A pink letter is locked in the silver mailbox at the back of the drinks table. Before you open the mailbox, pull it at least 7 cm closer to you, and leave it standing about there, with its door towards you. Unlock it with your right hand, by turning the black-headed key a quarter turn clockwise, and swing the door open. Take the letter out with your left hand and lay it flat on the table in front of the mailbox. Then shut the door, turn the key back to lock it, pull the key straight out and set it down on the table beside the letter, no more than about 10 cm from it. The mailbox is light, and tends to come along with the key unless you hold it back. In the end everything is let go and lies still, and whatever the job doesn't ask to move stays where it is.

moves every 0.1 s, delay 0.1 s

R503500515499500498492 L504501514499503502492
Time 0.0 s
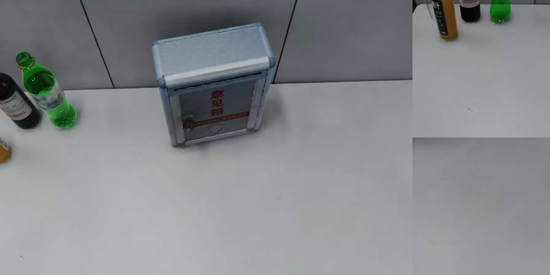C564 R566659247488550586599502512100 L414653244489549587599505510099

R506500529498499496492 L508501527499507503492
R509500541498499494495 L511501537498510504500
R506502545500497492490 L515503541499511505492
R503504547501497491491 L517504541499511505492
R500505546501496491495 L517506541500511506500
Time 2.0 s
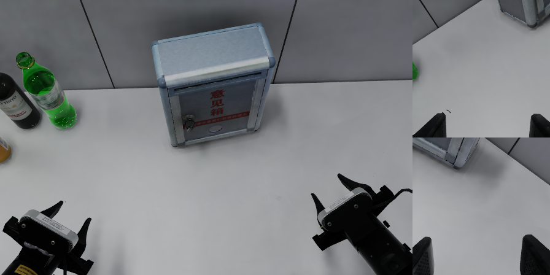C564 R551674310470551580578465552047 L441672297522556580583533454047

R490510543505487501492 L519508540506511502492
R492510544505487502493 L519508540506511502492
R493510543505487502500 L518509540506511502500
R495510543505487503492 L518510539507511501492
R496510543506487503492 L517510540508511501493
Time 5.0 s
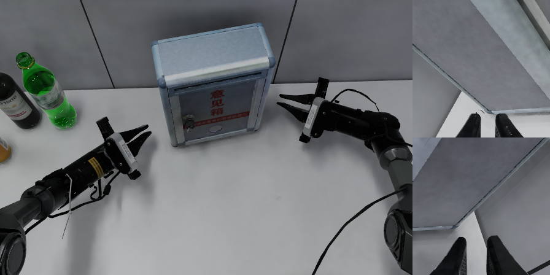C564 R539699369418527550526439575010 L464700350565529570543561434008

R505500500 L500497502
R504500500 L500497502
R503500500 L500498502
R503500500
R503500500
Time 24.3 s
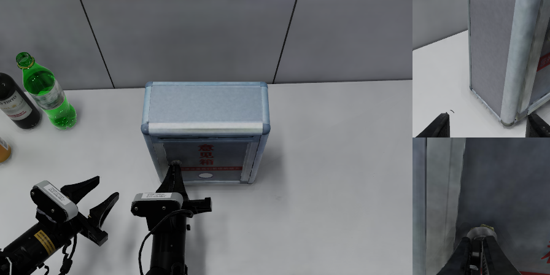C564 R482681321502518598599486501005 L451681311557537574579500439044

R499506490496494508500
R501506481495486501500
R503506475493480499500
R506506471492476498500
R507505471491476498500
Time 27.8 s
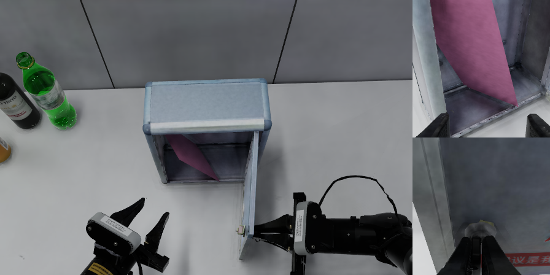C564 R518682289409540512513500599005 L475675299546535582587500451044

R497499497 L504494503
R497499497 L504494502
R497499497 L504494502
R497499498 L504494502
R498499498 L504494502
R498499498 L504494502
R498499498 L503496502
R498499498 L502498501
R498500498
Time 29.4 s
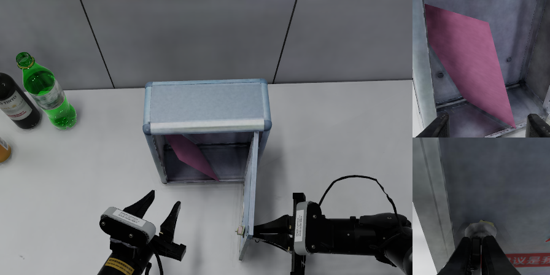C564 R518682289409540511513501599004 L480672303536533587593494464044

L508504519496474493500
L508505519496474493500
L508505518495474493500
L508506518495474494500
L508506517495474494500
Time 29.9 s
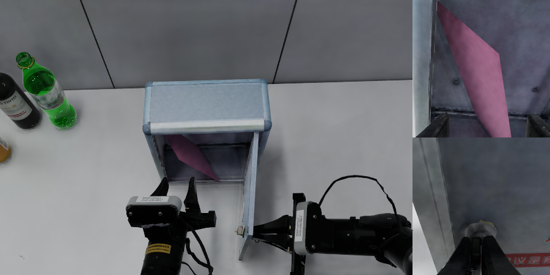C564 R518682289409539511513501599004 L486672311511535593598482495044

L507510521495477495500
L505513524495479496500
L501516525497486498500
L496517523498492500500
L492516520499496502500
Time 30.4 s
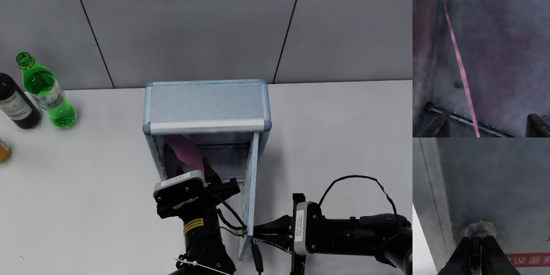C564 R518682289409539511513502599004 L491675320487540591593474524044

L492512514499498502500
L495511512
L498510511
L499510512
L498509512
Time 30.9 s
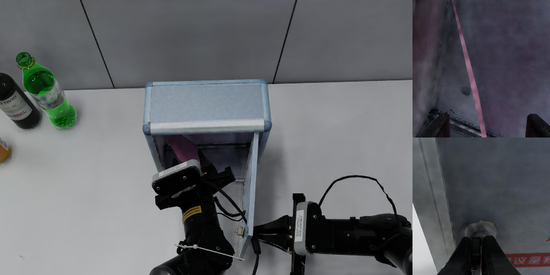C564 R518682289409539511513502599004 L489678325484540590592474528044

L498509512
L498509511
L498508510
L498507507
L498505505
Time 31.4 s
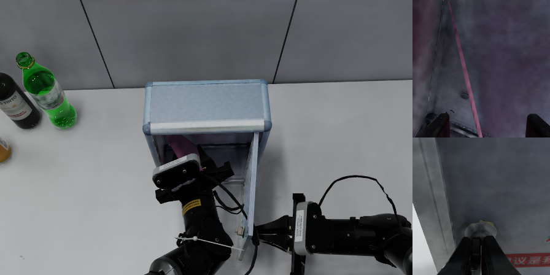C564 R518682289409539511513502599004 L489680328484541590592474528044

L499505504
L499504504
L499504504
L498504504
L498505503
L498505503
L498505503
L498505503
L498505503
L498505503
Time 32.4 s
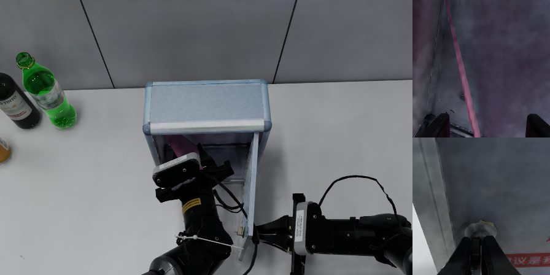C564 R518682289409539511513502599004 L489680329484540590592474528044

L498504503
L499503502
L499502500
hold
hold
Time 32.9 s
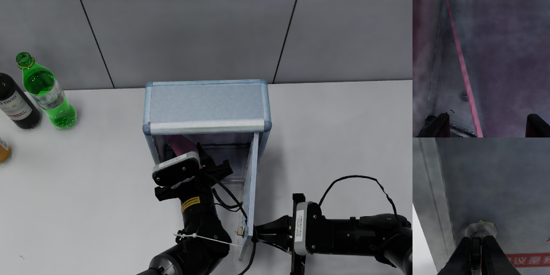C564 R518682289409539511513502599004 L488681329484540590593475528044

hold
L500501500500500500460
L500501500500500500460
L500501500500500500470
L500501500500500500490
L498505499
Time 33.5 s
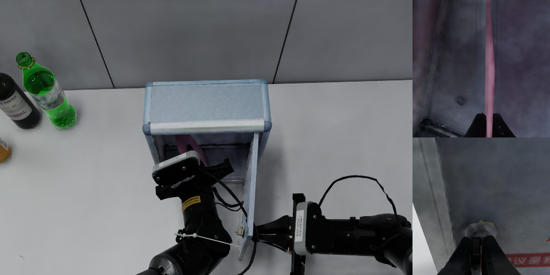C564 R518682289409539511513502599004 L489680330485539591592473527001

L498505498
L498505498
L498498494499502504500
L498491489500503506500
L496488478500509512500
L495486469501513515500
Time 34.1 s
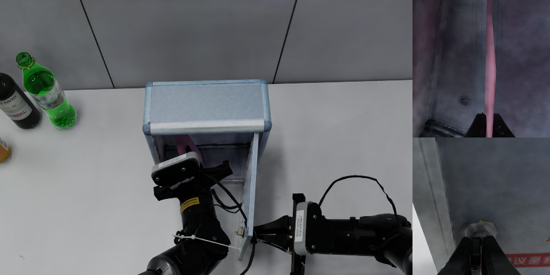C564 R518682289409539511513502599004 L488680328485539591594477525001

L496486464502517517500
L498487464503518517500
L499490465504518517500
L500493466504518518500
L500495467505518518500
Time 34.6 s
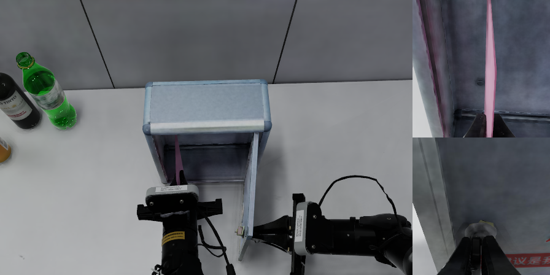C564 R518682289409539511513502599004 L485677316495537593600499506001

L500495468506517518500
L499496469507516518500
L499496469508515518500
L498495471508515518500
L497494473509515518500
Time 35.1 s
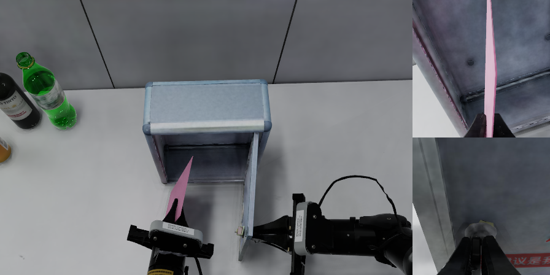C564 R518682289409539511513502599004 L484680302510534594594529480001

L496496475509514519500
L496497477509514519500
L495498479509514518500
L495499480508514518500
L495500480508514518500
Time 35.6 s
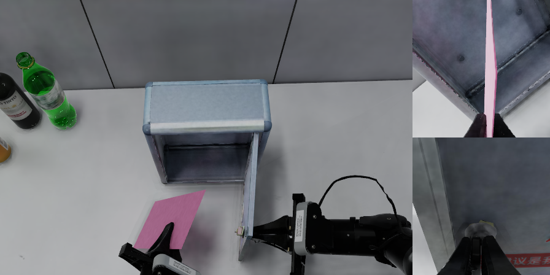C564 R518682289409539511513502599004 L482682293519532593577553466001

L495500480508515518500
L495501481508515518500
L496501482508515518500
L498501482507516517500
L500501483507516517500
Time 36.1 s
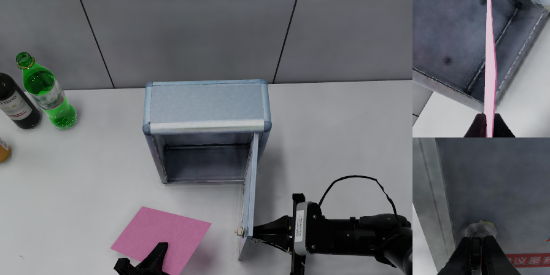C564 R518682289409539511513502599004 L478686284531534589547576455001

L502502485507516517500
L504504487507515518500
L506505490507515518500
L507507491506515518500
L507510493505515519500
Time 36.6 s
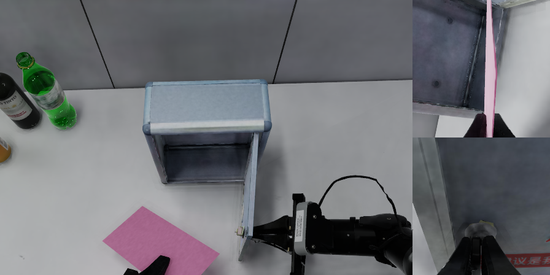C564 R518682289409539511513502599004 L479689278541537584515588454001

L507513494504514520500
L508515496504514521500
L509515498504514520500
L511514499504515520500
L513513500504515519500
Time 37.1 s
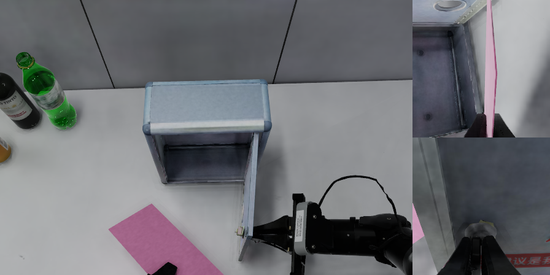C564 R518682289409539511513502599004 L482695276546546576479589459001

L514513501505515519500
L513513501505514519500
L510508501503510513500
L506508501502505506500
L504507502
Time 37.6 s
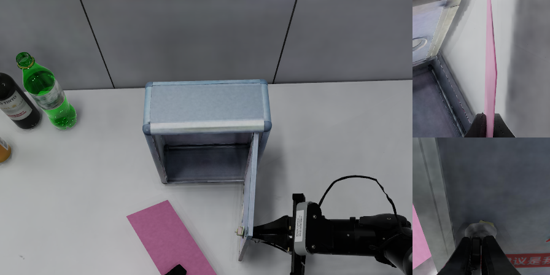C564 R518682289409539511513502599004 L485701276547555569451581469001

L503507503
L503501504501499497500
L503500504501499496500
L503501504501498496500
L503503504502498497500
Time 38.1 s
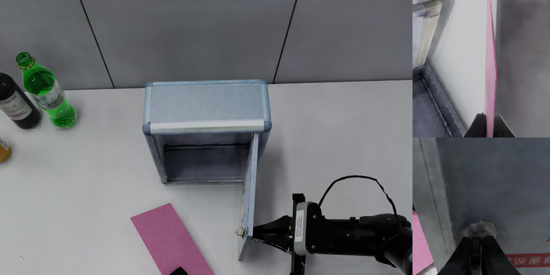C564 R518682289409539511513502599004 L485705275547556568448580470001

L503502504502498497500
L504499504502499497540
L504497503501499497540
L504497502501499497540
L504496503501499497540
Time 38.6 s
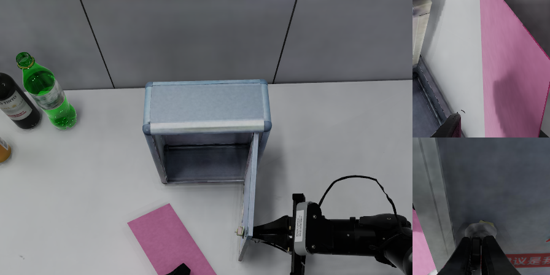C564 R518682289409539511513502599004 L485707276546556569448580470038

L504495503501499497530
L504495503501499497514
L504495503501499497500
L504495503501499497500
L504495503501499497500
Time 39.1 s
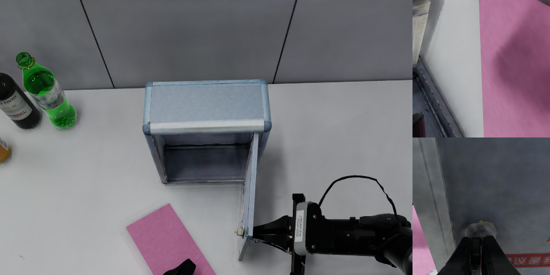C564 R518682289409539511513502599004 L485707276546556568448580469074

L504495503501499497500
L504495503501499497500
L503496502
L502497501
L501498501
L501498501
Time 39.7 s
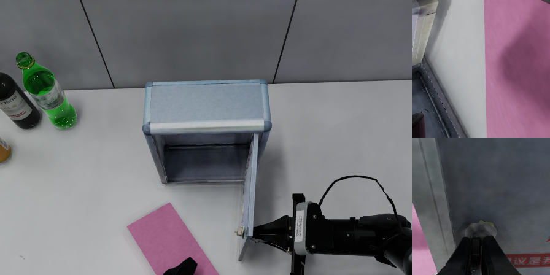C564 R518682289409539511513502599004 L486706276547555569450581469074

L501498500
L501498500
L501498500
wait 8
L490500494498500504500
L479500488495500508500
L469499485492498508500
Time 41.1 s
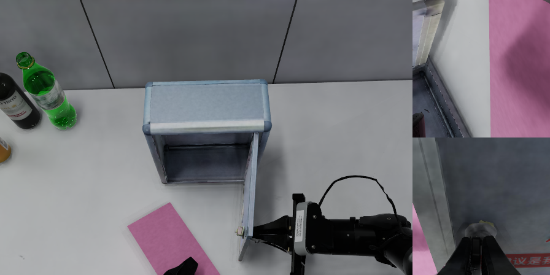C564 R518682289409539511513502599004 L486705276547555569450581470074

L462499485489496506500
L462494493488491498495
L463489501488487491495
R491500501500507500500 L466485504488485487495
R481500502500515500500 L469484504488485485495
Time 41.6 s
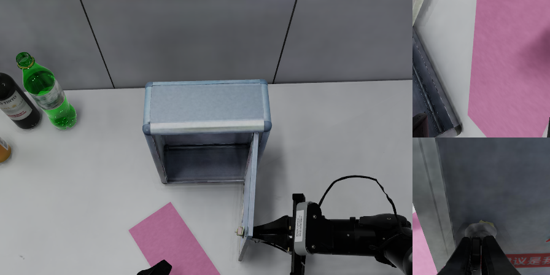C564 R517682289409539511513502599004 L474700274542561567457579456070

R474501504500521500500 L469485503487486485495
R473500506501524500500 L469485503487486485495
R474500509501525500500 L469486503487486485495
R475501511500525499500 L470486502487486485495
R476501513500525499500 L469487502487486485495
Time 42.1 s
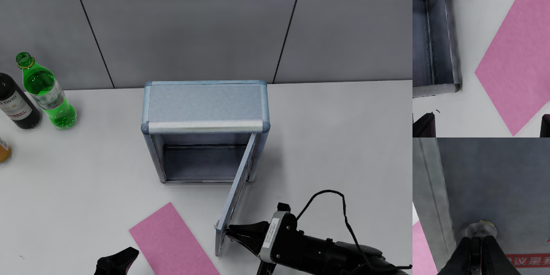C564 R507682290415539536540502591004 L463690277543559568489578439061

R477501514500525499500 L470486502487485484495
R479501516500525498500 L477491506489486486495
R480501518500525499500 L484494511491487487495
R480501521501525500500 L489496515493488488495
R481501522503524502500 L490496516494489488495
